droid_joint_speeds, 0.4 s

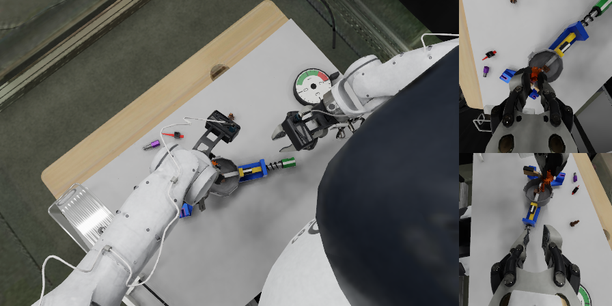R joints -43 -26 -4 -96 -59 -21 -11, 271 -133 118, 14 81 -57, 98 -17 0, 27. L joints 28 -66 5 -88 34 -4 -54, 331 25 107, 5 -25 -97, -96 -27 2, 11. Camera 189 84 1082, 14 -12 -98, -63 -78 0

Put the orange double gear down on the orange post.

[0.00, 0.00, 0.00, 0.00, 0.00, 0.00, 0.00, 0.78, 0.03, 0.08, 0.00, -0.11, 0.01, 0.12, -0.02, 1.00]
